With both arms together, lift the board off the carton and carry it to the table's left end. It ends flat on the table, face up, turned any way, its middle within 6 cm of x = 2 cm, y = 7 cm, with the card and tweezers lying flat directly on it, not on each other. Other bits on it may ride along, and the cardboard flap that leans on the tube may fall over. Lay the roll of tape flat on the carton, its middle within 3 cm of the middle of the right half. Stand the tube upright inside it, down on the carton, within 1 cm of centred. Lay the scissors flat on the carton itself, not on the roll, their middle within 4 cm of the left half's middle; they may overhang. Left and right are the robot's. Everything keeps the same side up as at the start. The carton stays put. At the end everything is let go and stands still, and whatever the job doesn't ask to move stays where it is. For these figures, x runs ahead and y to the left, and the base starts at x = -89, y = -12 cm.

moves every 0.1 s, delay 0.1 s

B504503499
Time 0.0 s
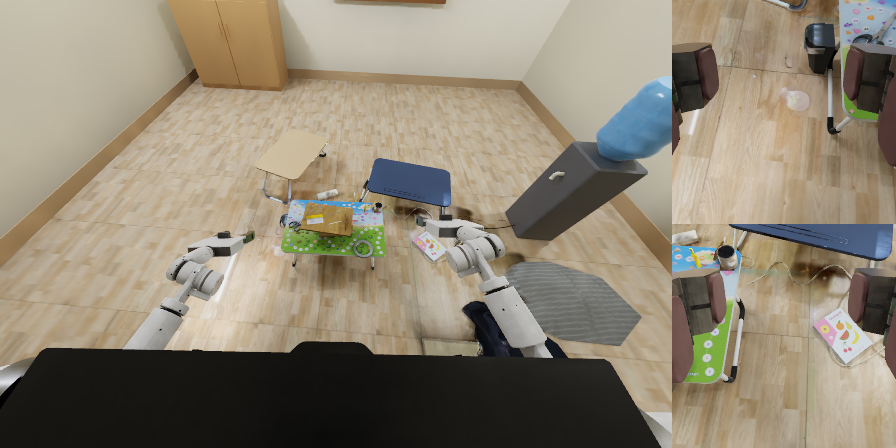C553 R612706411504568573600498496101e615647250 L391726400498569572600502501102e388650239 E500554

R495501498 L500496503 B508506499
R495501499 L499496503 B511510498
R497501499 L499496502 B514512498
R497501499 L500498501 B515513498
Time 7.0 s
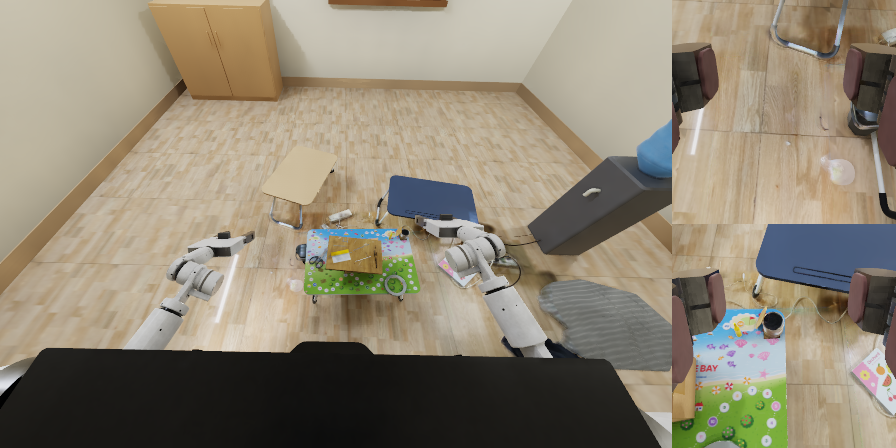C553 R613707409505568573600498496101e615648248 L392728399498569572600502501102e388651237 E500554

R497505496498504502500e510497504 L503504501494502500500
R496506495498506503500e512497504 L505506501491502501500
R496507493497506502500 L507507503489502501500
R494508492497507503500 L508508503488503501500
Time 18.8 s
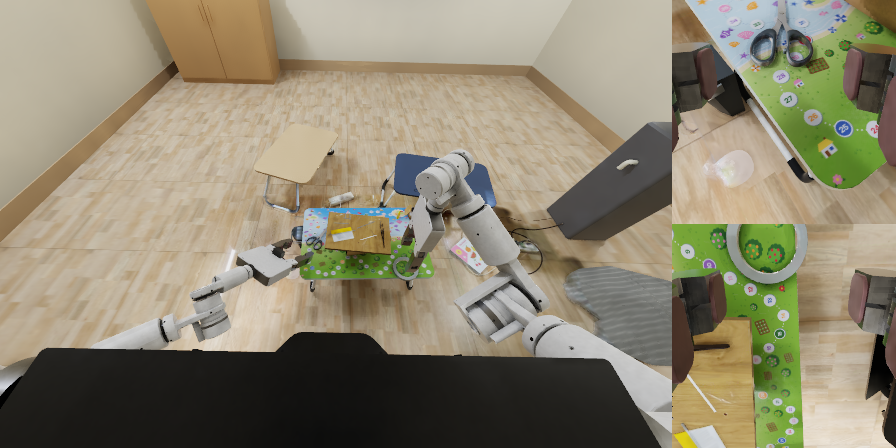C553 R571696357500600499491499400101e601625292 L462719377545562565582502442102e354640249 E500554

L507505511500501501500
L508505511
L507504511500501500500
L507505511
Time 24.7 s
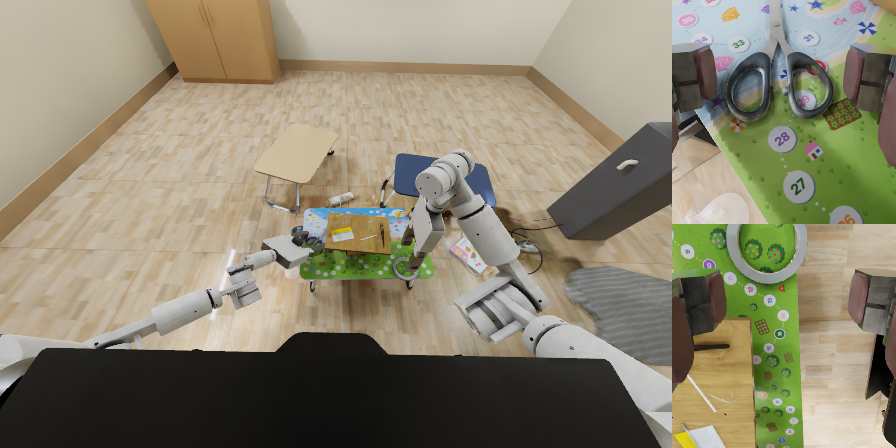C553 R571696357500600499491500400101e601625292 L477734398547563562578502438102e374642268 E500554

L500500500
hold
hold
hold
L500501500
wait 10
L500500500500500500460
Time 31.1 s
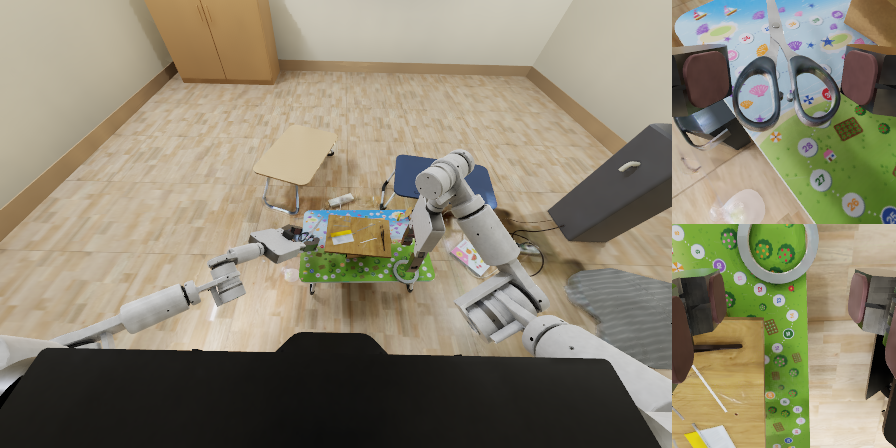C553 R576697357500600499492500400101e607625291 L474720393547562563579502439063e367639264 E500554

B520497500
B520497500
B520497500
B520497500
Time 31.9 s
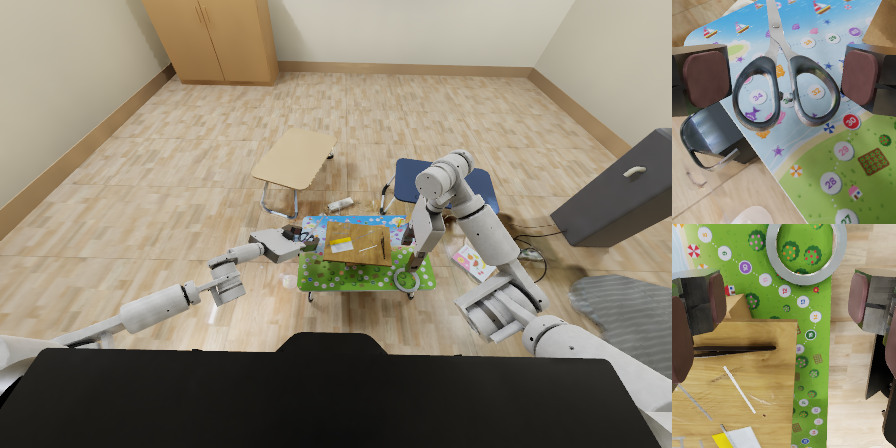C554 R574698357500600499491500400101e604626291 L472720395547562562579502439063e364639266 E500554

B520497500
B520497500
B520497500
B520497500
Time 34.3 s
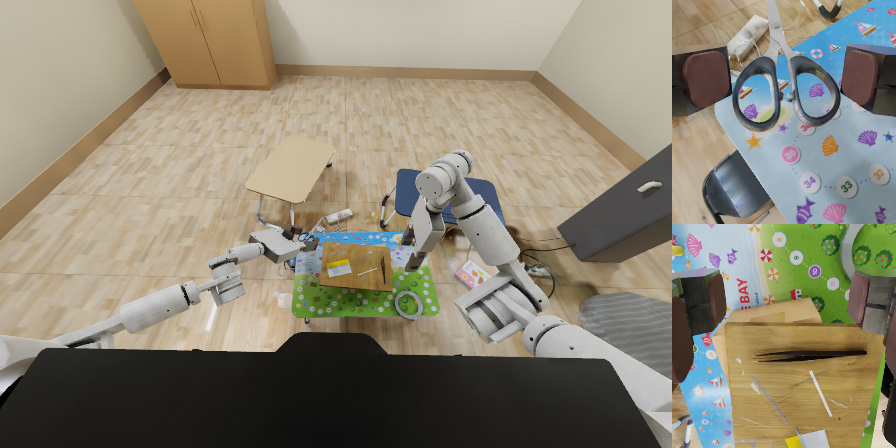C554 R573698356500600499492500400101e604626291 L471721393547562563579502439063e364640264 E500554

hold
L500500502e502501500
L500501505e508503498
L501504509501500501490e515507496
L502507511e522509493
L503510510501501500490e527511491
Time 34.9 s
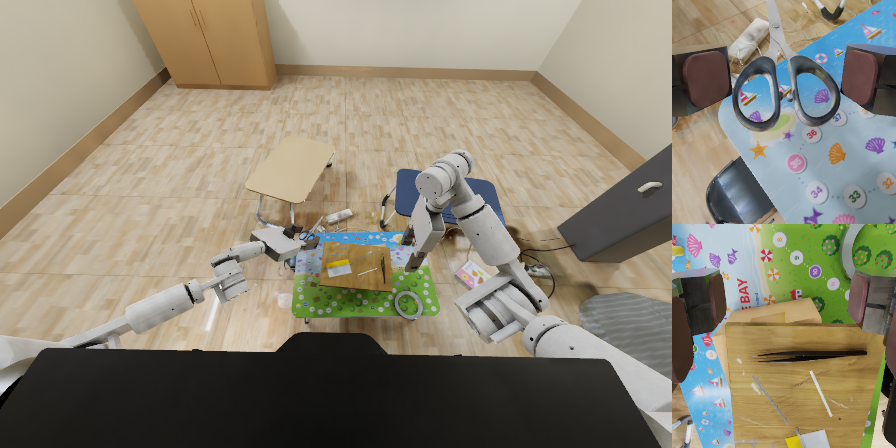C554 R573698356500600499492500400101e604626291 L471721396546562563579503439063e368642263 E500554

L503512509e530511490
L504515506e533510490
L505516503e533509490
L506516500499500499490e531507490
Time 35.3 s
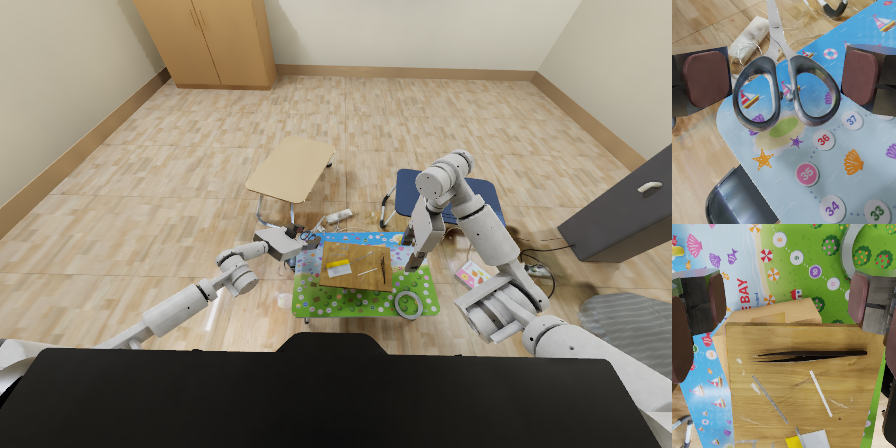C554 R573698356500600499492500400101e604626291 L472728399547562563578504438063e381646258 E500554

L507515497e527505492
L507511497499500498490e521503493
L504508497e513501496
L501503499e505500499
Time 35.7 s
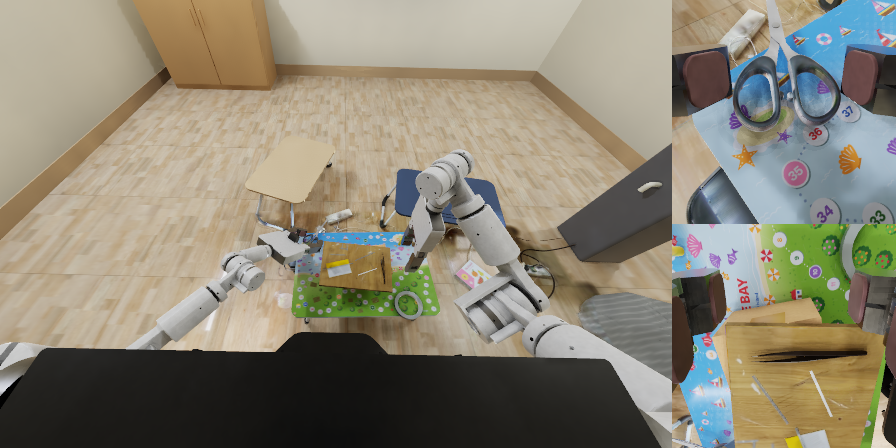C554 R573698356500600499492500400101e604626291 L474733398548562562578502437063e390648255 E500554

hold
hold
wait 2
L500501500
L500502500
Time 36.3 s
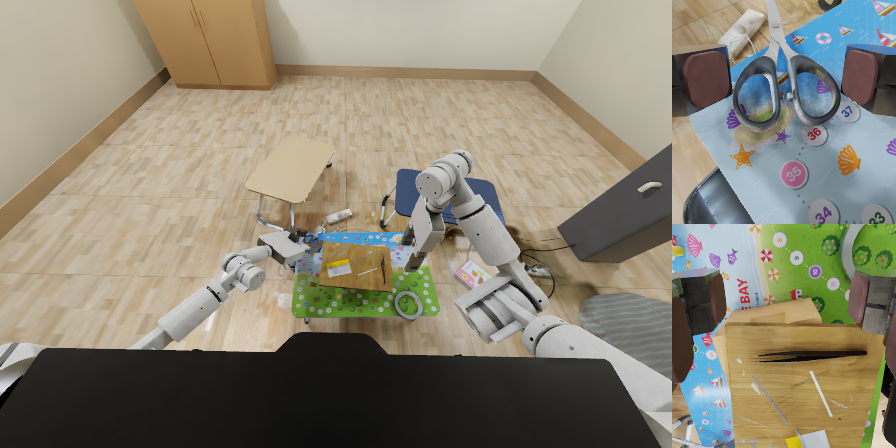C554 R573698356500600499492500400101e604626291 L475733398548562562578502437063e391648255 E500554

L500502501
L501502501
hold
L500501500
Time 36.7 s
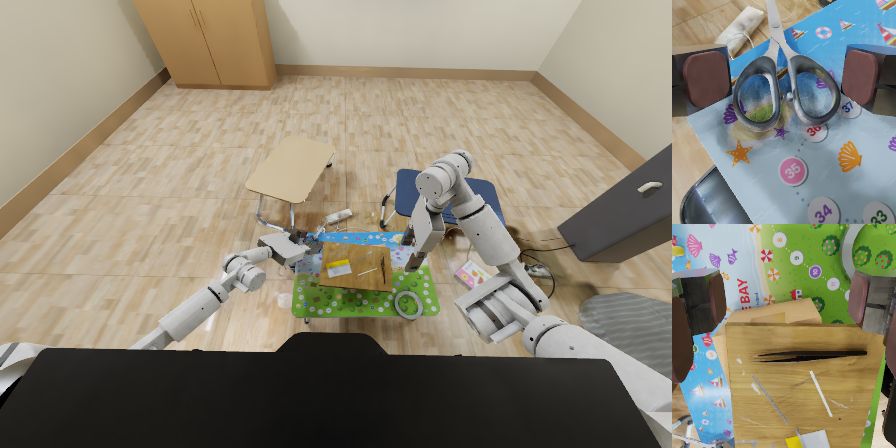C554 R573698356500600499492500400101e604626291 L475735398548562562578502437063e391648255 E500554

L500502500
L500502500
L500502501
hold
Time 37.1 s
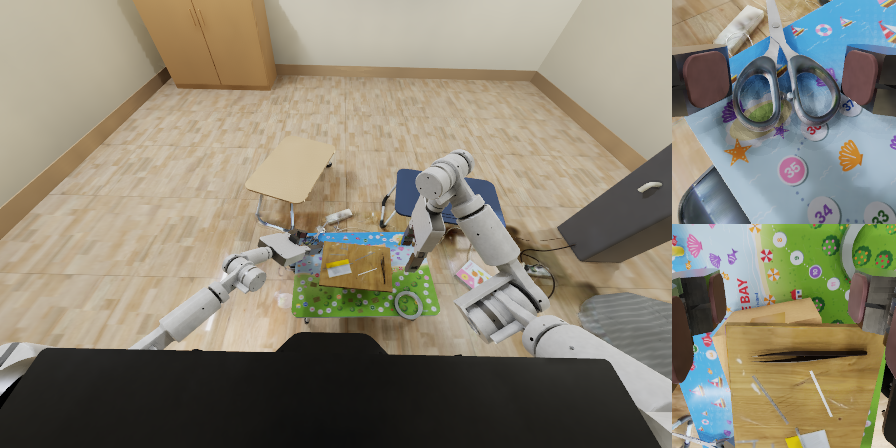C554 R573698356500600499492500400101e604626291 L475736398548562562578502437063e391648255 E500554

L500501500
L500501500
L500502500
hold
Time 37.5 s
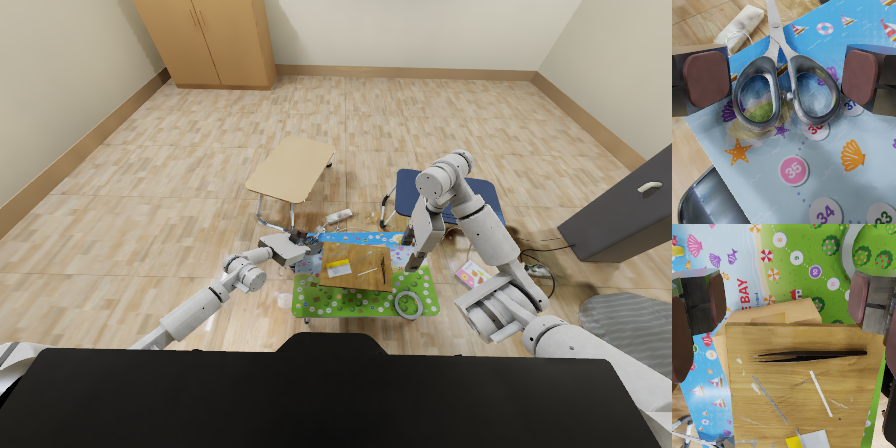C554 R573698356500600499492500400101e604626291 L475737398548562562578502437063e391648256 E500554

L500502500
hold
L500502500
hold
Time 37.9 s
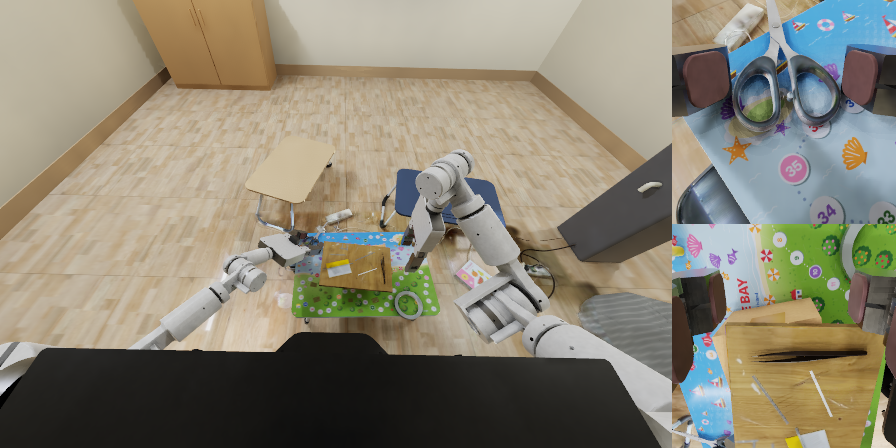C554 R573698356500600499492500400101e604626291 L475737398548562562578502437063e391648256 E500554

L500501500
L500500500
hold
hold
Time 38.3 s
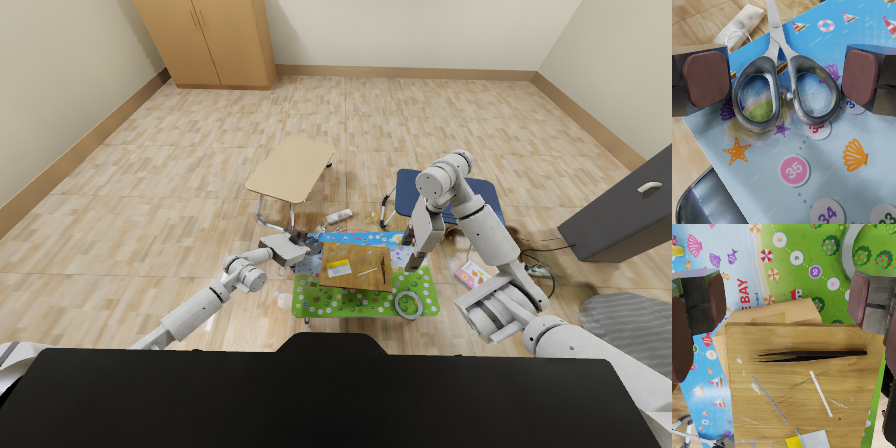C554 R573698356500600499492500400101e604626291 L475737398548562562578502437063e391648256 E500554

hold
L500499500500500500514
hold
L500498500500500500505
L500497500500500500494
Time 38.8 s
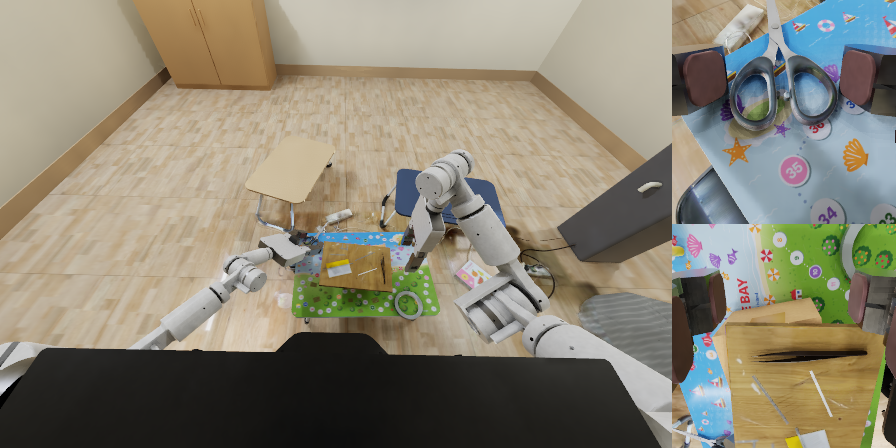C554 R573698356500600499492500400101e604626291 L475737398548562562578502437069e391648256 E500554

L500497500500500500505
L500498500500500500510
L500498500500500500513
L500497500500500500508
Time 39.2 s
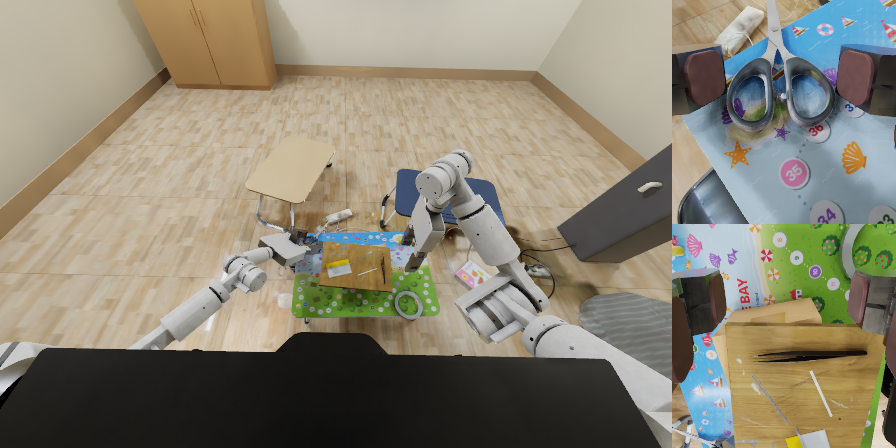C554 R573698356500600499492500400101e604626291 L475736398549562562578502437067e391648256 E500554

L500497500500500500509
L500496500500500500509
L500494500500500500514
L500493500500500500517
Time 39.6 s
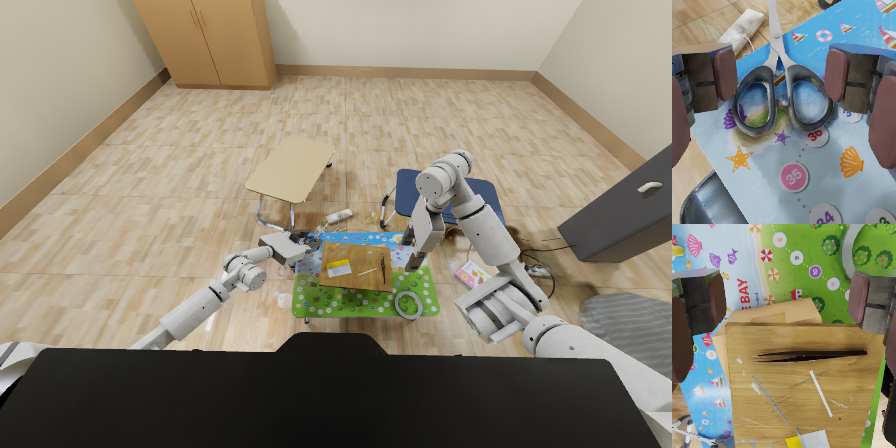C554 R573698356500600499492500400101e604626291 L475734399549561562578502437084e391648256 E500554

L500491500500500500518
L500488500500500499513
L500487500500500499505
L500488500
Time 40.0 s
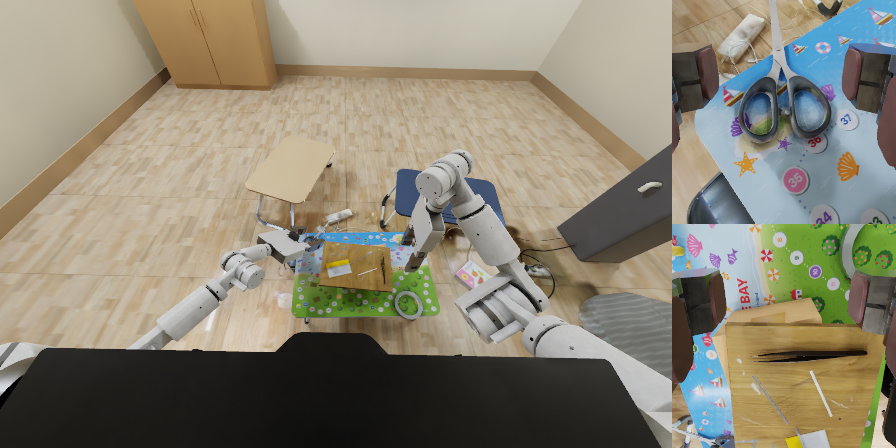C554 R573698356500600499492500400101e604626291 L475730399549561562578502437101e390648255 E500554

L500493500
L500498500
hold
hold
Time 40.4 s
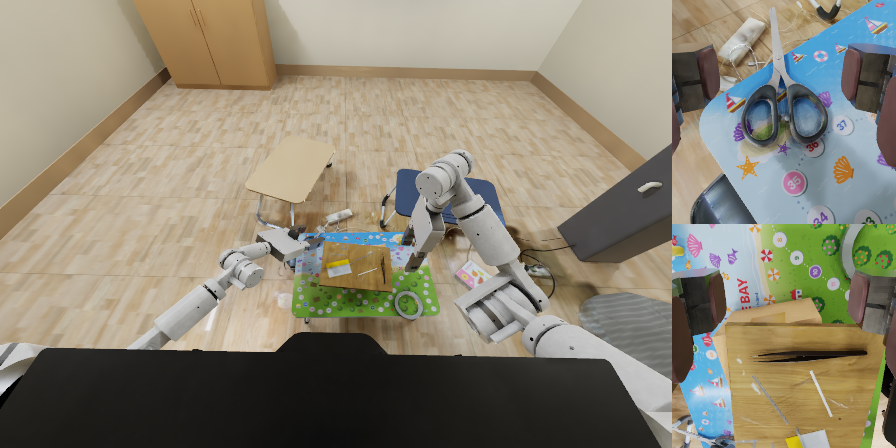C554 R573698356500600499492500400101e604626291 L475728399549561562578502437101e389648256 E500554

hold
L500496499499501502500
L500493498499502503500
L501484498498505505500
L501478496496508508500
L501468497496511510500
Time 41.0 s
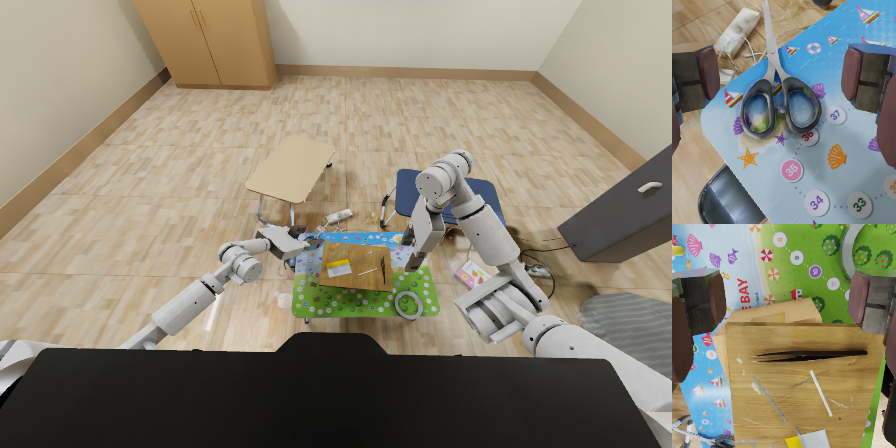C554 R573698356500600499492500400101e604626291 L475724396548568556573505432101e387646262 E500554

L501464497495512512500
L501462498495513512500
L501461498495513512500
L500461498495513512500
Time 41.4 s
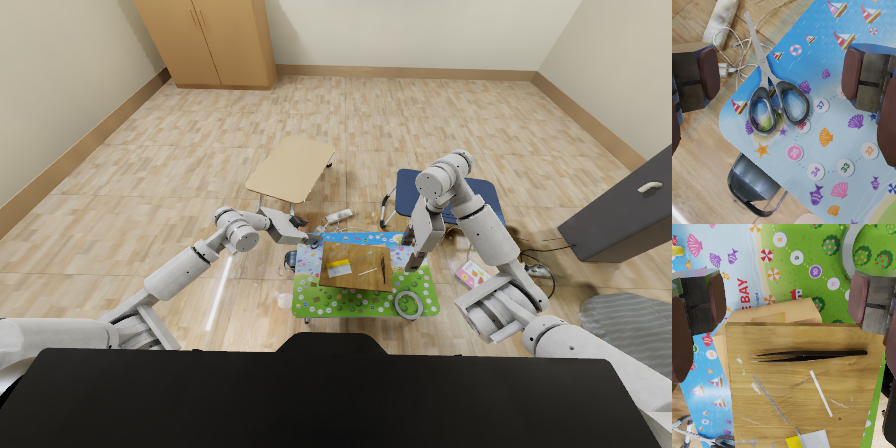C554 R573698356500600499492500400101e604626291 L475710393544581540557509419101e383636281 E500554

L502461498496513512500
L501466499496512511500
L502469499496510510500
L501477500498507507500
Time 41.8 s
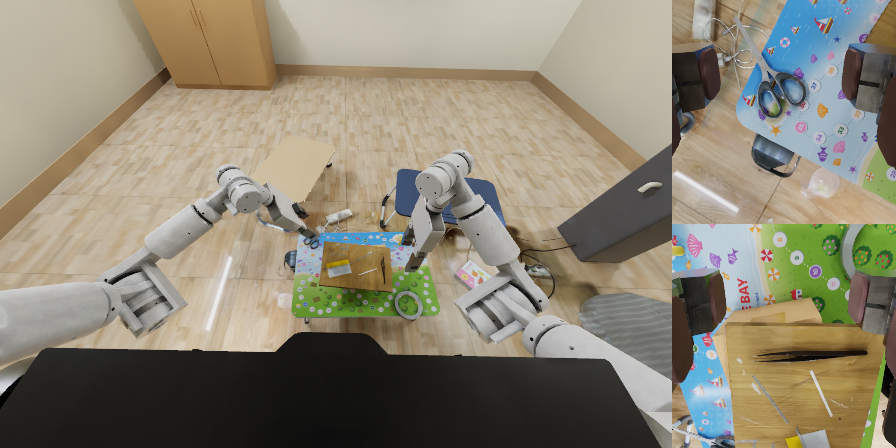C554 R573698356500600499492500400101e604626291 L475698391537589528542511410101e385624298 E500554

L502485500499505504500
L501493500
hold
hold
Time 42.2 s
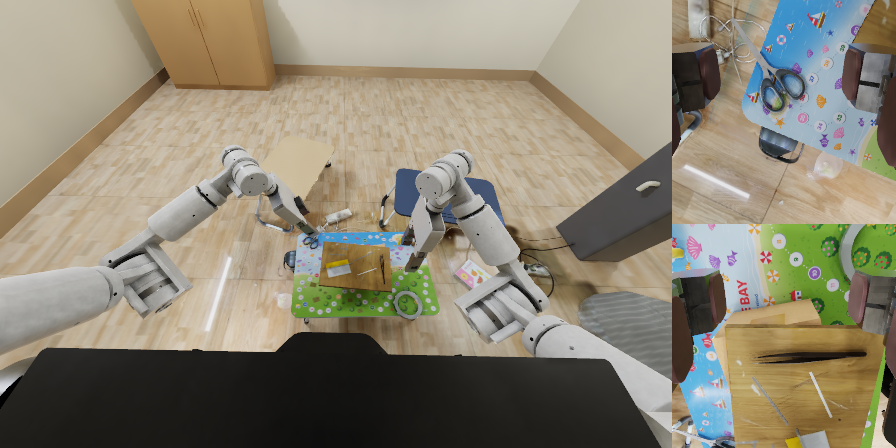C554 R573698356500600499492500400101e604626291 L475693391533591525536512408101e389617305 E500554

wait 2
L504505489498502502500e507500500
L512517463495509508500e523500502
L518525434491517515500e541499502
L517521419489521520500e554496502
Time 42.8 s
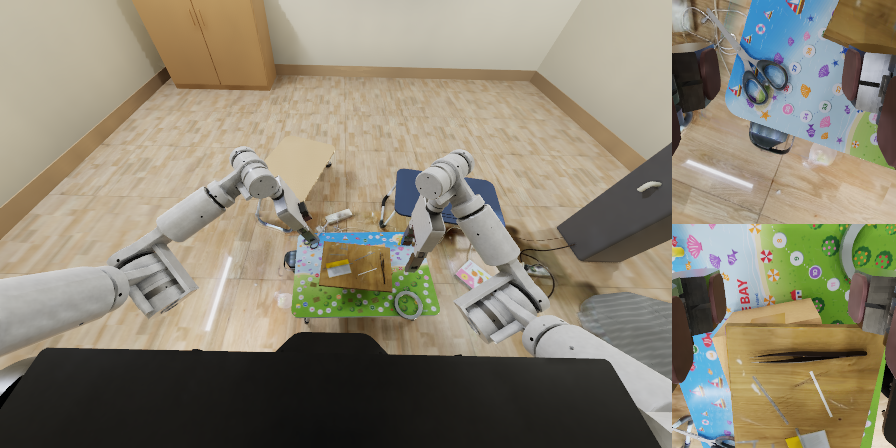C554 R573698356500600499492500400101e604626291 L478700376524596514522509403101e398617305 E500554

L512510421490522520500e556493500
L506499437493520517500e548492498
L502495463496513511500e532493498
L502497486498505505500e514496499
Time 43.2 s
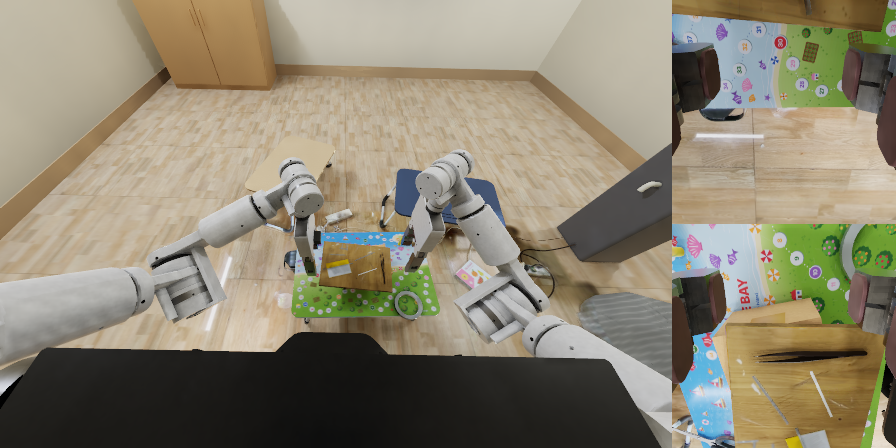C554 R573698356500600499492500400101e604626291 L481701349502600500493500400101e415615305 E500554

L501499498
hold
hold
hold
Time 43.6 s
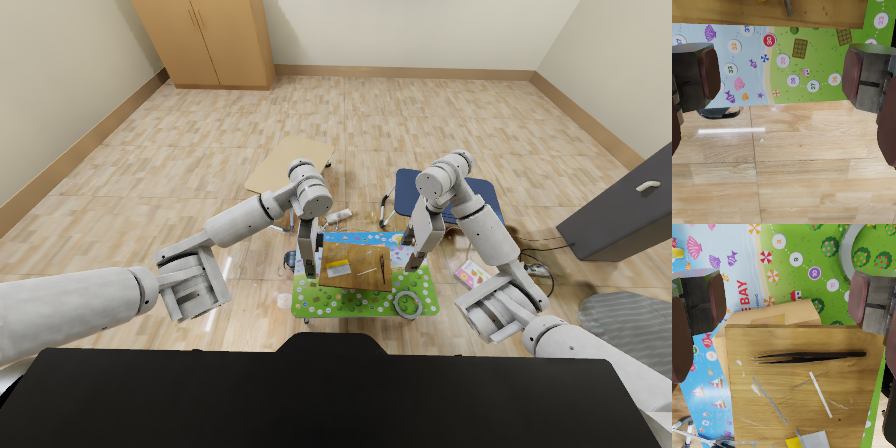C554 R573698356500600499492500400101e604626291 L481701349500600499493499400101e418614305 E500554

R500502500 L500501500
R500504500
R500507500 L500503500
R499511500 L500505501
R500513499 L499505501
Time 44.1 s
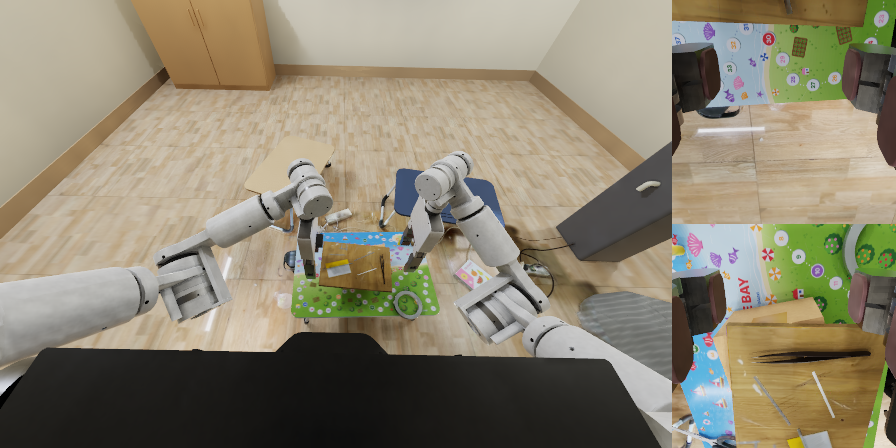C554 R572700357500600500491500400101e604627290 L480702349500600499493499400101e418614304 E500554

R500513499500499499500 L499505501
R500513499 L499506501
R500513500 L499506501501500499500
R500513500 L499507501
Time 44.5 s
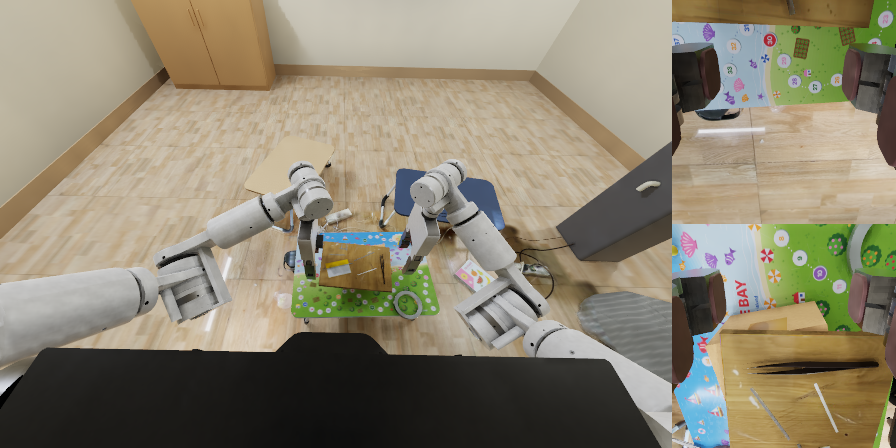C554 R572706356500600500492500400101e604628288 L480705350500600499493499400101e417615304 E500554

R500513499 L499508501
R500513499 L500510500
R500514499 L500512500
R501513499 L500513500
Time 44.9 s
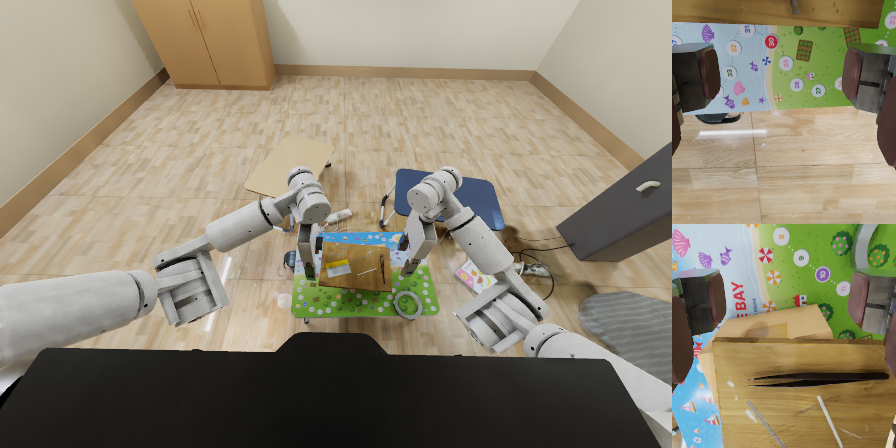C554 R572711357500600500492500400101e604629287 L480708350501600500493500400101e416617303 E500554

R501513499 L500513500
R500510500 L502510500
R499507499 L504507500
R498503500 L507504500
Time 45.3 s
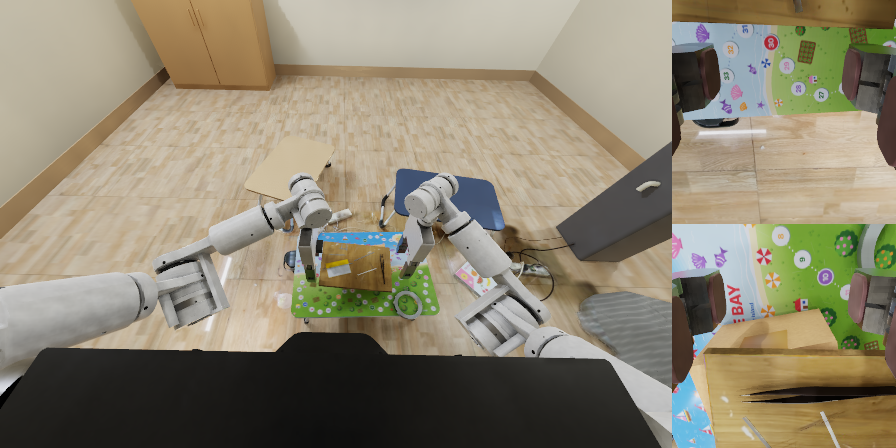C554 R572716357501600500492500400101e604630285 L481713350501600500493500400101e417617302 E500554

R498501500 L509501501
L506500501
R498500500 L505500501
R498500500 L506500501
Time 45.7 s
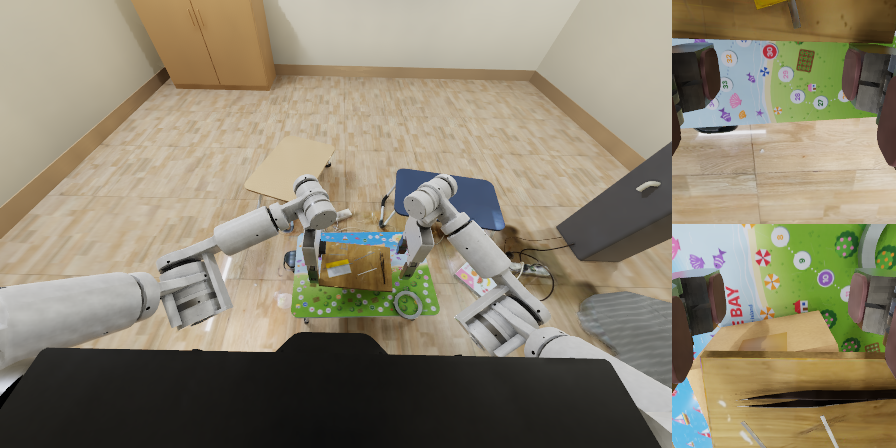C554 R572716356501600500492500400101e604631285 L483714350500600499493499400101e419617302 E500554

R498499500 L507500501
R498500500 L506500501
L506500501
R499499500 L506500501
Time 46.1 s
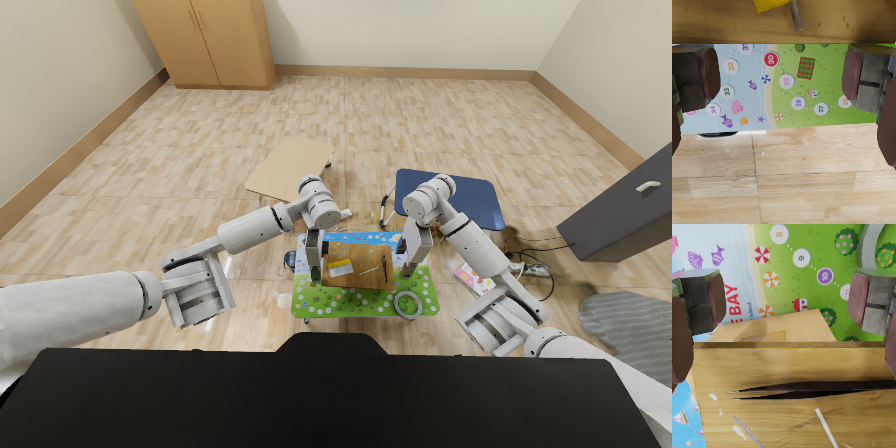C554 R571716356501600500492500400101e604631285 L485714350500600499492499400101e421616302 E500554

R499499500 L505500500
L502500500
R498500500 L502499501
R497499500 L503499501
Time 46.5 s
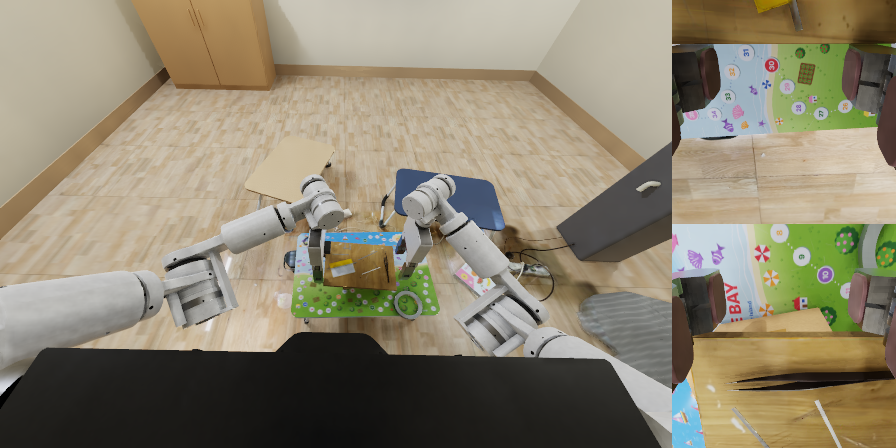C554 R571716356501600500492500400101e604630285 L487714350500600500493500400101e422615302 E500554

R498499500 L504500500
R498499500e505499501 L503500500
Re505499501 L503499500
R500499501 L503499501
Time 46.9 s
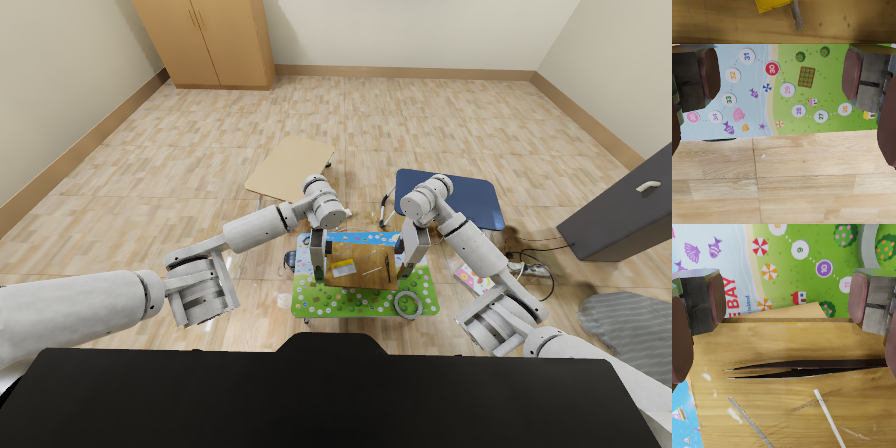C554 R569716356501600499493499400101e604630286 L488714350500600499493499400101e423614303 E500554

hold
R498499500 L502500500
R498500499 L502500500
R497499500 L502500501
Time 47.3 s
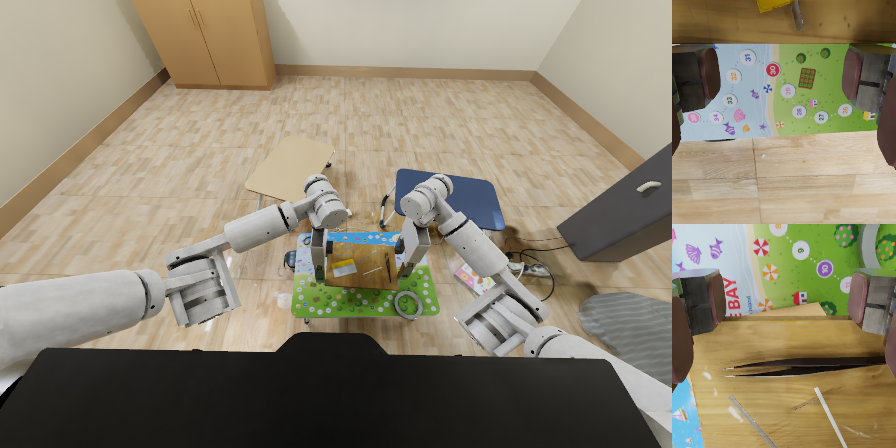C554 R570716356501600500492500400101e604630286 L489714350500600500493500400101e424614303 E500554

R497499500 L503499501
R497499500 L503499500
R497499500 L502499500
R497499499 L502499500
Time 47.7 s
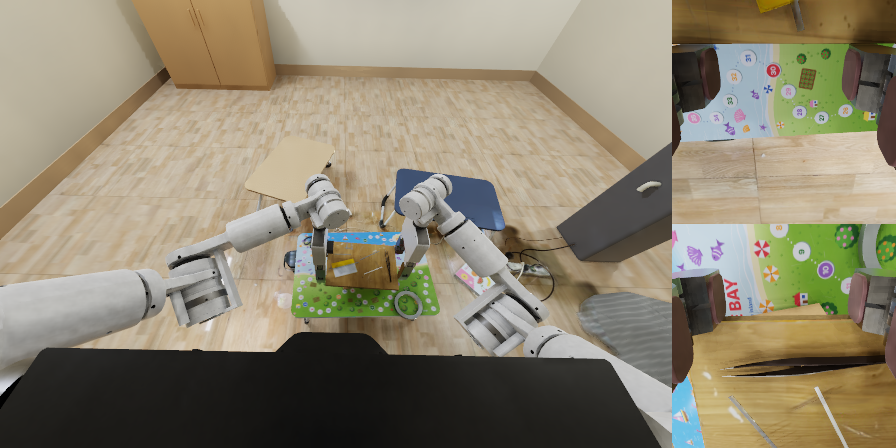C554 R570716356502600500491500400101e604630286 L489714351500600499493499400101e425613303 E500554

R497499499 L503499501
R497499500 L503500501
R498499500
R498499500
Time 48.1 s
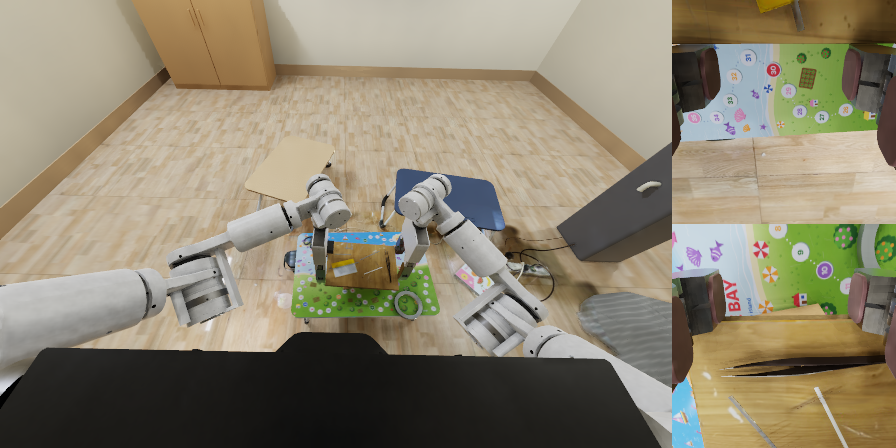C554 R570716356502600500491500400101e603630286 L489714351499600499493499400101e426613303 E500554

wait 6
R498499500 L501498500
R498498500 L501498500
R498495500 L502495500
R498492500 L501492500
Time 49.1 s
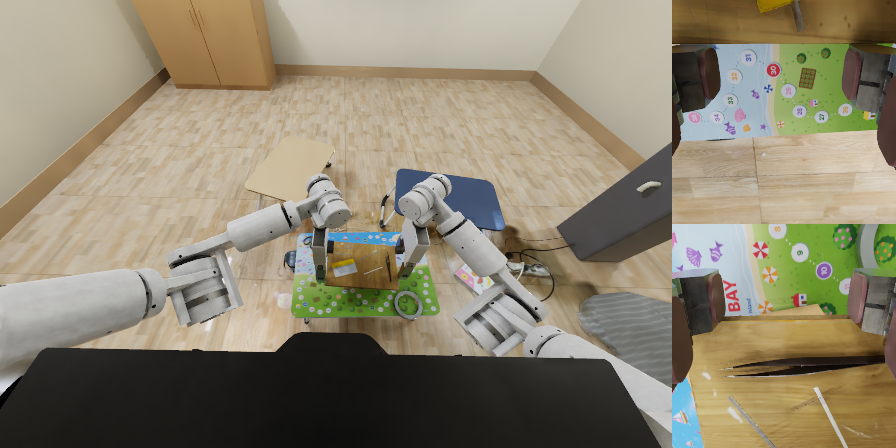C554 R570715356502600500491500400101e603630286 L489713351499600499493499400101e426613303 E500554

R498489500501500500500 L500489501
R497488498501501500500 L500489502500501500500
R494490495500502501500 L498490503500503500500
R493492493500503501500 L497492504500504500500
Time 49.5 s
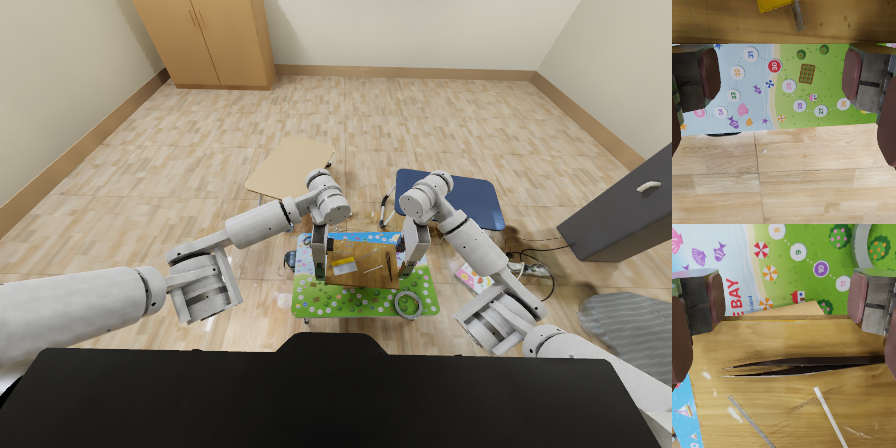C554 R569711355502600500489500401101e602630286 L488709351499600499491499400101e425611304 E500554

R492495491500505500500 L495496505500505500500
R490498490500506500500 L494498505500506499500
R489499489500506501500 L493499506500506499500
R489500488500506501500e500503495 L493500506500506500500
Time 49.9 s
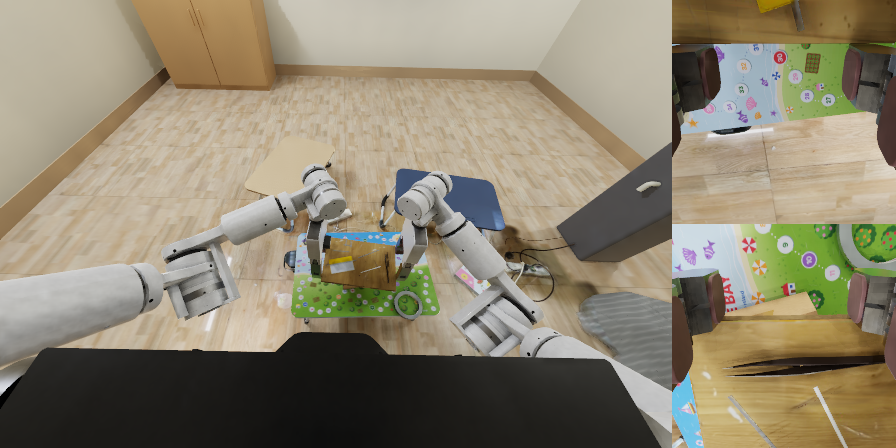C554 R566710351502600500482501402101e601631285 L485708353499600499483499401101e423610306 E500554

R490500489500506500500e500503496 L494500505500506500500
R491499489500506500500 L494500505500506500500
R489499489500506500500 L495499506500506500500
R488499489500506500500 L494499506500506500500
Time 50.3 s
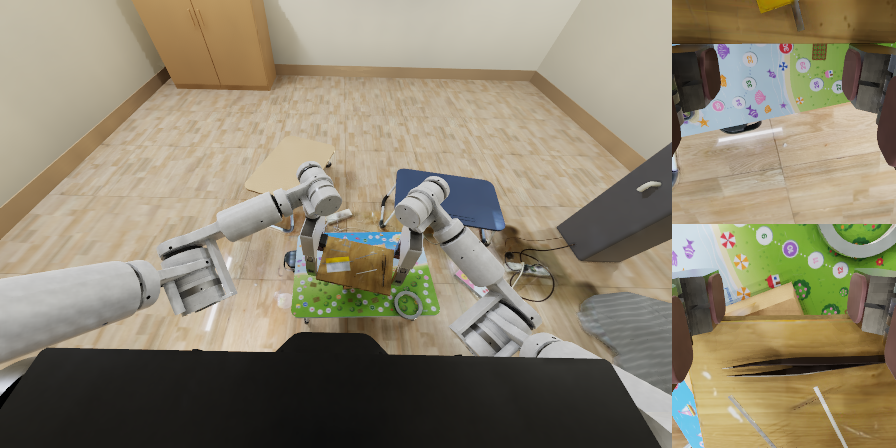C554 R563710347502600500474500403101e600633282 L483708355499600499476499403101e421610307 E500554

R488499489500506501500 L494500505500506500500
R489499490501506501500e499503495 L495500505500506499500
R489500489501506500500e500502496 L495500505500505499500
R490500490500506500500 L495500505500505500500
